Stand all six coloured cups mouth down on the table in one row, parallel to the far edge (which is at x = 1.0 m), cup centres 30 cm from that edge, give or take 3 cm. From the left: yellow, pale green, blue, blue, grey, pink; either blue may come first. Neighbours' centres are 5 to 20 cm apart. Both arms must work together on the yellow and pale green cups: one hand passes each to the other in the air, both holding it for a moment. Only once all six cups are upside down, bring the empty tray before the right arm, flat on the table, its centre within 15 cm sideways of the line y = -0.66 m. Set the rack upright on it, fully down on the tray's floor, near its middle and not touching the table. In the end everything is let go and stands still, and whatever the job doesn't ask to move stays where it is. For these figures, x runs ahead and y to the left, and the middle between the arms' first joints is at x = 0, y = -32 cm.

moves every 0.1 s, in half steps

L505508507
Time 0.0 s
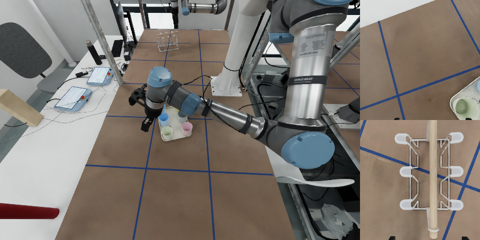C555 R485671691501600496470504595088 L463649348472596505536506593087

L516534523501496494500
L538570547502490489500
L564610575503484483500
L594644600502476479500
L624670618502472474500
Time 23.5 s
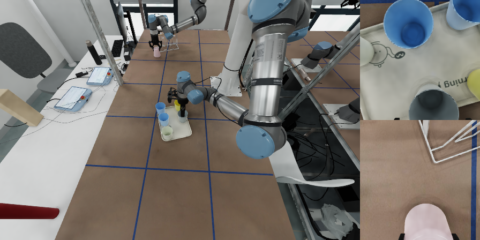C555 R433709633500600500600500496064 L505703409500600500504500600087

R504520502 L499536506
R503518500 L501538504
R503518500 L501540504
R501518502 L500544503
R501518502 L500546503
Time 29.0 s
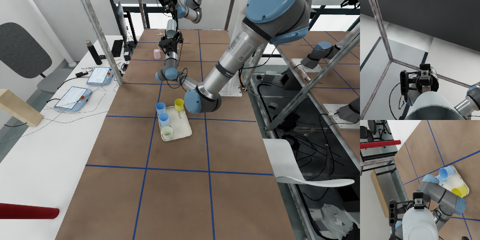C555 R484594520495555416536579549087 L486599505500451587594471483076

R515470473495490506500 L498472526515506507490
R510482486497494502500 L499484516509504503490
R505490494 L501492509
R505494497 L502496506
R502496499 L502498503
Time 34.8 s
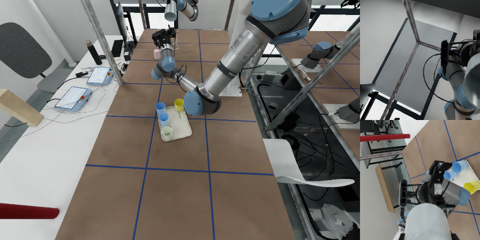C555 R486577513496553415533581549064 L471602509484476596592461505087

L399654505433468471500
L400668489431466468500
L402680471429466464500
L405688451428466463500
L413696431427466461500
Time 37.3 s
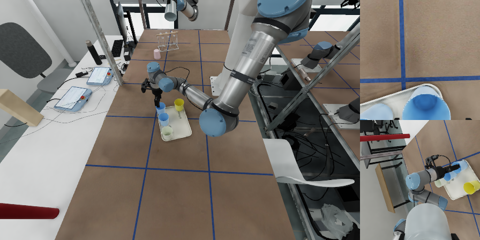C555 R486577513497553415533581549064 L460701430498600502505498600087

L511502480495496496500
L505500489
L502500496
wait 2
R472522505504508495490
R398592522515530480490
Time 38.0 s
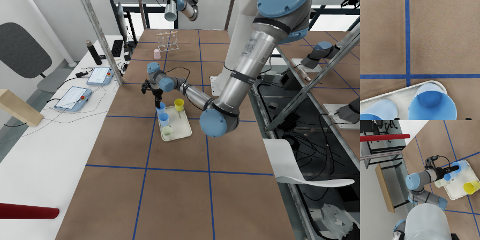C555 R486578513497553415533581549064 L461702428500600500504500600087

R298702563530560459490
R311692561530556462490
R351660552524546468490
R306750611538566456490
R352704596530552467490
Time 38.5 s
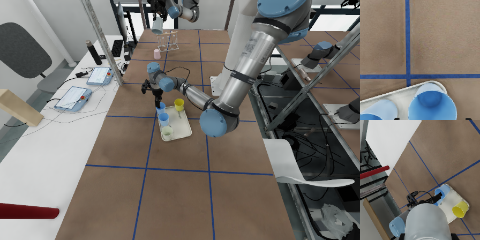C555 R459604522485566426560565547064 L461701428499600500504500600087

R383668581525542473490
R344778665542564459490
R380728640535552466490
R404688618529542472490
R391792715549564458490
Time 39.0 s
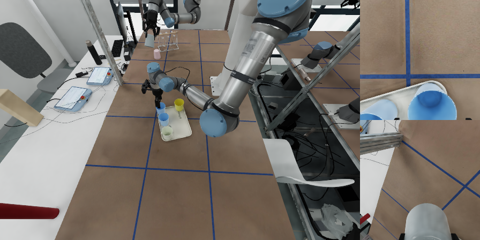C555 R439637540480581444581545537064 L461702428499600500504500600087

R419738678540552467490
R440694649535542473490
R451776744553558461490
R470718699542546469490
R479676663533536474490
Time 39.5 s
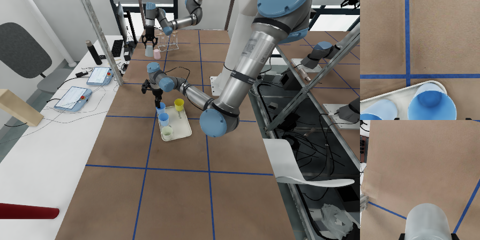C555 R428672569484594469595523520064 L461702428499600500504500600087

R504728736546548465490
R508676687537538472490
R512640650531530478490
R529660689538534474490
R535646680536532475490
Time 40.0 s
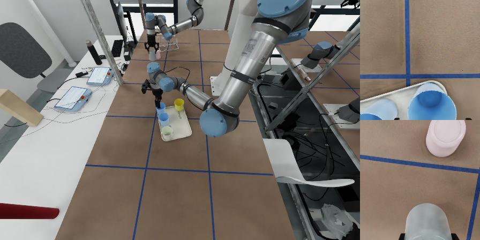C555 R428694593492599487599509506064 L461702428499600500504500600087

R532618648530526479490
R526582604520518486490
R518546561511510492490
R512524531507504495490
R506514515
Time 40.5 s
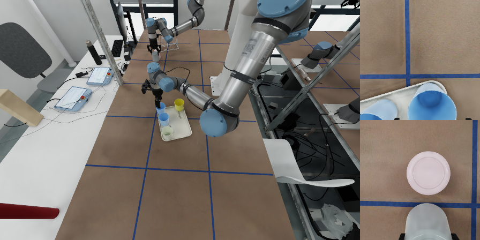C555 R432708610499600499600501496064 L461702428499600500504500600087

R506508508
R503506505
R503504500
hold
hold
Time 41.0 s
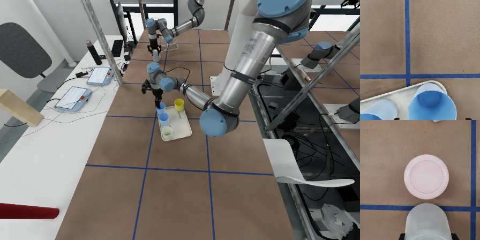C555 R433709611500600501600500496064 L461702428499600500504500600087

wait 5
R499502498 L500512500
R500508500 L500524500
R498514501 L501536502
R498516501 L501538504
R500516500 L501542502
R499514498 L501544502
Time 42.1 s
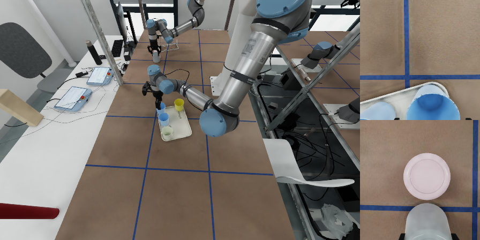C555 R433711611500600500600500496064 L461706428500600500504500600087

R499514498 L500546503
R500512500 L500548503
R500510500 L500538503
R500510500 L501538504
R500510500 L501538504
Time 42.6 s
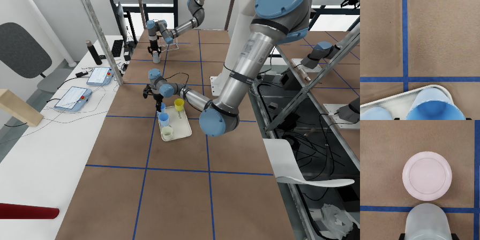C555 R433713611500600500600500496064 L462713428500600500504500600087

R500510500 L501534504
R499508498 L498530504
R499508498500500500524 L498520504500500500460
R499506498500500500524 L498510504500500500460
R500504500500500500524 L498504504500500500460
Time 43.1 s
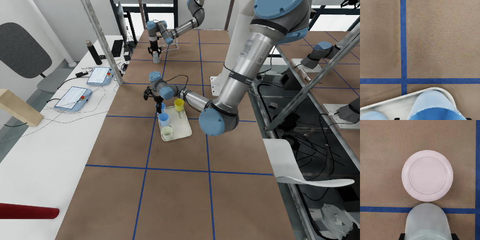C555 R433714611500600500600500496066 L462717428500600500504500600081

R500502500500500500524 L501498504
R500500500500500500520 L501496504502500499460
R500500500500500500505 L501494504500500500460
R500480500 L501476504500500500460
R499458498 L500456503
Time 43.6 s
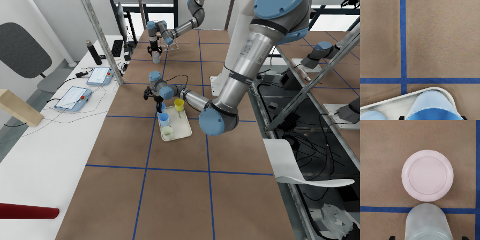C555 R433714611500600500600500496087 L462716428500600499504501600076

R504430485497498502500 L500430507506504505490
R507408471493494505500 L499412513510508510490
R517394447487488509500 L502400520519514521490
R523386425481482511500 L504392527525520529490
R530382406476476514500 L505388535531524537490
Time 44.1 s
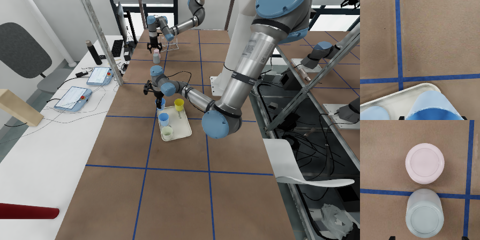C555 R434701605497600496600503501087 L462704431493600506509494599076

R533380394473472517500 L504386541536528541490
R536380387471470518500 L505386545538528544490
R537380382469468519500 L507384549541528545490
R539380380470466521500 L508384550542528546490
R539382380470466521500 L508384550544526545490
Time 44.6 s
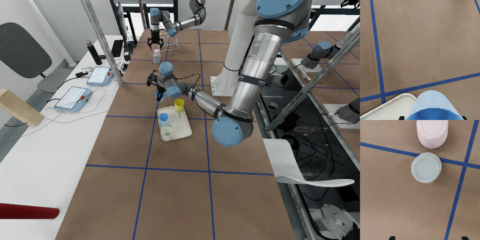C555 R439684588490597480598513515087 L463688438474592528526479594076

R540382379470466521500 L508384550544526545490
R542384378469466519500 L511384551545526544490
R542384375471464518500 L511384551545524544490
R542384375471464518500 L511384551547524543490
R542382375472464519500 L514384551547524543490
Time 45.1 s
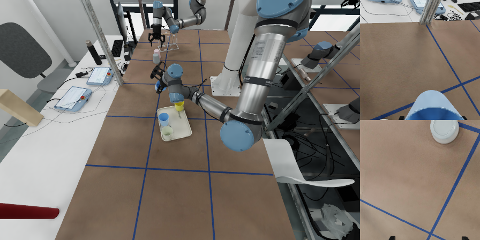C555 R444668571486593465593524528087 L463672445461577550543468584076

R541380374472464519500 L514384551549524542490
R542380375472464519500 L513386550547524540490
R542380375472464519500 L513388550549524539490
R542382375474462518500 L514388549549522539490
R544382374474462518500 L514388549551522538490
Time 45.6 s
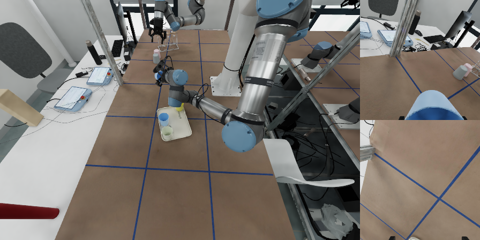C555 R451649551486584448582539541087 L465654453454550573562459567076

R544382374475462520500 L514386551551522538490
R544382374475462520500 L514384551552522537490
R542380375475462520500 L514384551553524534490
R542380375475462520500 L515384550553524534490
R542382375475462520500 L514386549554524533490
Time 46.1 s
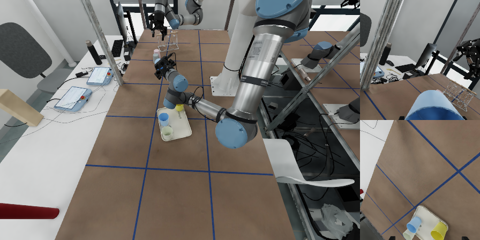C555 R457632532489575435569553549087 L467637461457520588577456547076

R542384375475462520500 L514386549554524533490
R542384375476462522500 L514386549554524533490
R544384377476462522500 L516386547555524530490
R542384378478462520500 L516386547555524530490
R542384378478462520500 L516386547557524529490
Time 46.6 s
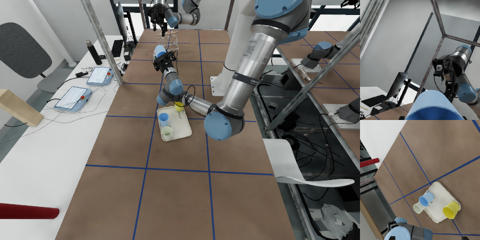C555 R462616515495566425554565553087 L469622468467491594587459527076

R542384378478462520500 L516386547555526527490
R544384377479462522500 L516386547555526527490
R541390384480464521500 L515392543553526524490
R539396392482466520500 L514400541549524522490
R533414411484472516500 L511416534541520517490
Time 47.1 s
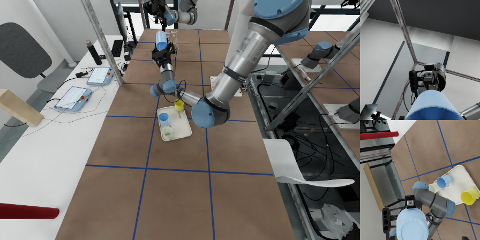C555 R469598496504557418534577554087 L471604475484458589595468503076

R526430428488476514500 L509432528535516515490
R517452451491484509500 L508454519522512511490
R511470470495490506500 L505470511515508507490
R506484484497494502500 L503484508508504504490
R504492492 L502492503
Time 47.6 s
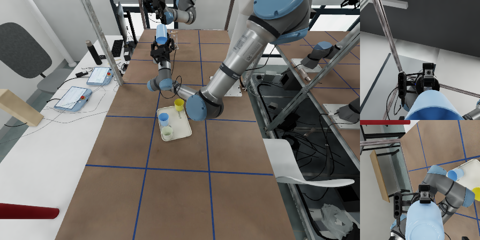C555 R471591489508553416526580553087 L472597478491448585596473494076

R502496496 L501494502
hold
hold
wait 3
R500506490 L500494510
R501510480 L498488521
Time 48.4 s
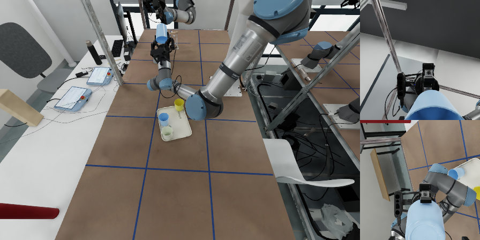C555 R472591488509553416526581553087 L472596478492447584596474493076

R502514472501500502492 L497484527
R502516467501502502492 L497482531
R501514473501502502485 L497486524
R501510480500500500485 L498490518
R499506488500500500485 L498494511
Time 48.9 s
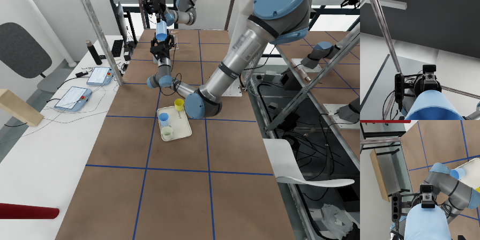C555 R472593484508553416526581553077 L472594482492447584596474493076

R500504493500500500487 L499496506
R499502496500500500486
R499500498500500500487
R500500500500500500477
R498500501500500500478
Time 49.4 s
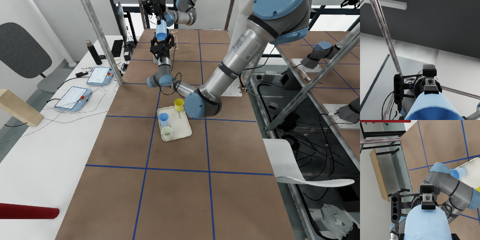C555 R472593483509553416526581553065 L472594483492447584596474493076

R498500501500500500460
R498498501500500500460
R498498501500500500460 L500502500500500500514
L500502500500500500512
L500502500500500500512
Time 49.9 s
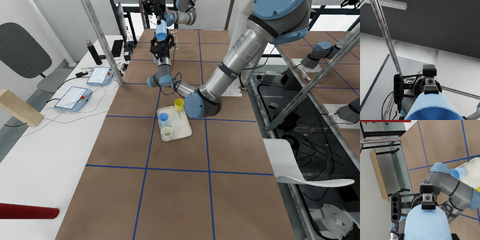C555 R472593483509553416526581553065 L472594483491447584596474493076

L500502500500500500512
R500480503 L502492486500500500511
R500462503 L502482472
R500436503 L505468451
R500412503 L504458432
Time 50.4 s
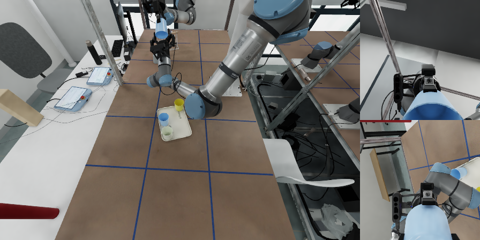C555 R472590483509553416526580553065 L472592480492446584596474493087

R500410503 L504456429
R500412503 L504458432
R500436503 L503470449
R500458503 L502480464
R500476503 L501490480
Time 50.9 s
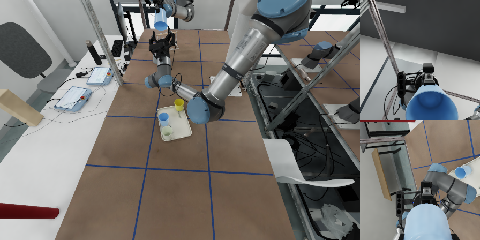C555 R472579483509553416526581553065 L473586472492446584596474493087

R500488503 L501496487
R500494503 L500498493
L499500496
hold
hold
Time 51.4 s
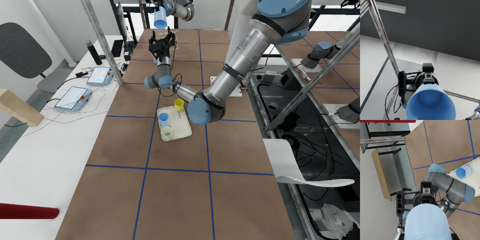C555 R472577484509553416526581553065 L473586471492447584596474493087

hold
L498502501
L493506507496498498500
R500504500 L486514512491496497500
L475524520485492493500
L466536524479488490500
L456548531472482488500
L445562533465480485500
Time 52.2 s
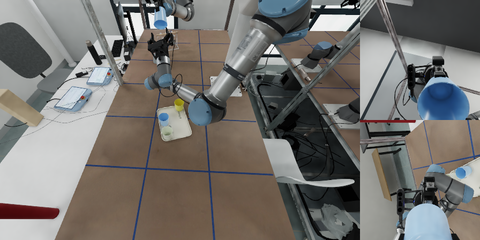C555 R472577484508553416526581553065 L470589473487453587596471499087

L436578535459476483500
L428594533454474479500
L422608528448472475500
L417624521445470473500
L415640511441468471500
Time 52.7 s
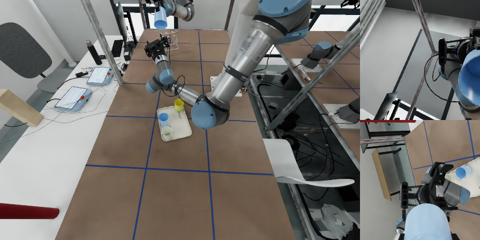C555 R472577484509553416526581553065 L458604479469480593590462522087

L416654498436468467500
L417668482433468464500
L422680464431468460500
L429690447431468458500
L438696429430466456500
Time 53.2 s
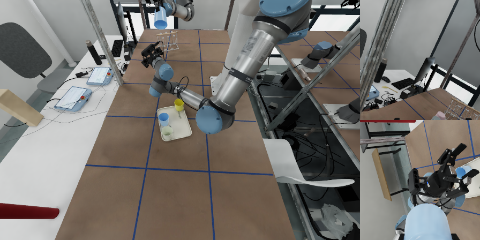C555 R472577484509553416526581553065 L446630476454519587576459550087

L451700412431466453500
L465700393431468450500
L480698377432468448500
L497692363432468445500
L514684352436468443500
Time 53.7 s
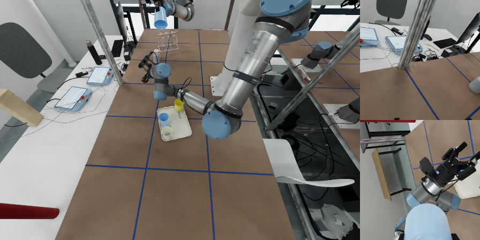C555 R472577484509553416526581553065 L440660460451559564555464576087

L530674343438468443500
L545662337441468444500
L558648335446470443500
L571632336449470445500
L579616340452470445500
